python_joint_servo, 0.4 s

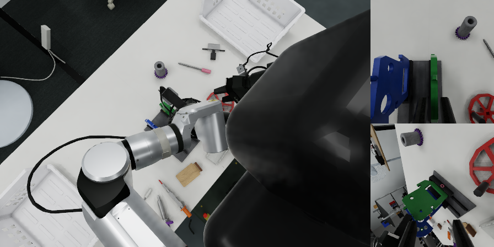R joints 19 -52 14 -129 -55 21 -12, 236 -184 189, 58 53 -62, -63 -19 -75, 51. L joints -97 23 -97 -109 39 85 -33, 308 -31 200, 51 1 -86, 2 -100 0, 19. Camera 170 86 932, 13 -14 -98, -75 -66 0
right.servo_j([0.330, -0.899, 0.239, -2.243, -0.957, 0.373, -0.203])
right.gripper.move(0.051)
left.servo_j([-1.685, 0.401, -1.698, -1.895, 0.686, 1.482, -0.583])
left.gripper.move(0.019)

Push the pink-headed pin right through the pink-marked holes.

right.servo_j([0.273, -0.862, 0.226, -2.187, -0.923, 0.453, -0.083])
left.servo_j([-1.685, 0.401, -1.697, -1.895, 0.686, 1.482, -0.583])
left.gripper.move(0.018)
